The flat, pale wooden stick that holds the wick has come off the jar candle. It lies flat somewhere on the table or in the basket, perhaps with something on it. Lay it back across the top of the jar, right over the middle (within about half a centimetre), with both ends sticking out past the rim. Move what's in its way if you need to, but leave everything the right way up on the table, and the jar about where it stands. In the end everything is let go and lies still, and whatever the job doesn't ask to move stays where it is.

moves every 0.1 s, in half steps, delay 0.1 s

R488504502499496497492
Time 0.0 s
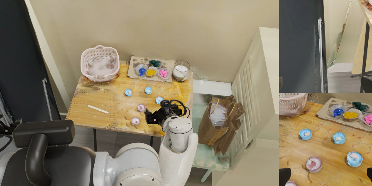C555 R517734387471557577594503533083e512724270 L366734376513560579598503482083e387722257

R478508506495490496492
R473510508495488496495
R473510508496488494500
R472512505495488496500
R473510506495488496500
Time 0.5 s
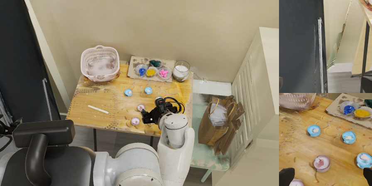C555 R511736389467561572591501542075e516724272 L366734376513560579598503482083e387722257

R475510507495490496492
R473510506495488496492e507504520
R472512505496488494495e506506522
R472510510496488494500
R473510508495488496500
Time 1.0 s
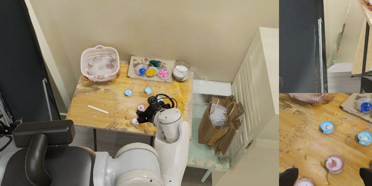C555 R504739390463566565586499551067e520724276 L366734376513560579598503482083e387722257

R475508507495490496500
R473510506495490496492
R473510508496488494492e502504525
R473512506496488494495e500506526
R471508507497488497500
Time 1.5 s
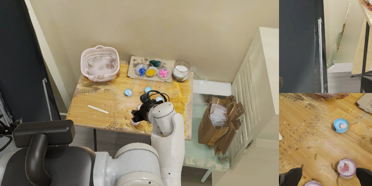C555 R498742392460570559581497559059e524724282 L366734376513560579598503482083e387722257

R471510507495488496500
R475510507495488496500
R475510507495488496492
R475510507496490494492e499504528
R473510508496488494495e496504529
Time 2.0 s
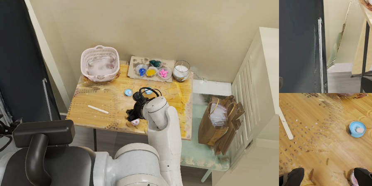C555 R492745393458575551574496567052e527724288 L366734376513560579598503482082e387722257

R468508508495488496500
R473510508495488496500
R475510507497488497500
R477510508496490494492
R475510507496490494492
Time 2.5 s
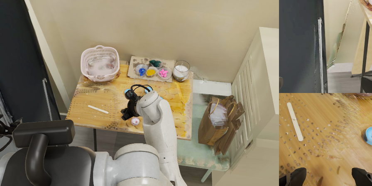C555 R485747395456578544567496574047e528724296 L366734376513560579598503482082e387722257

R473510506495488496495
R473510506495488496500
R475510509496488494500
R475510507496488494500
R476510505496490494492
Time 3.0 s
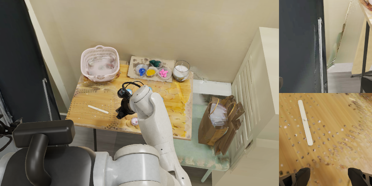C555 R478750396455582536558497581043e529723304 L366734376513560579598503482082e387722257

R475510507495490496492
R475510507495488496495
R477510508496488494500
R478508506496490494500
R482508507497492497500
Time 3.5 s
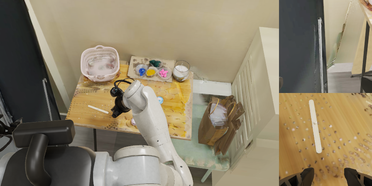C555 R471752398455585528550498586035e530721312 L366734376513560579598503482082e387722257

R484506506497492497500
R485506505497492497492e511486524
R485504505497494497492e514486523
R491506505498496495495
R490506504499494497500
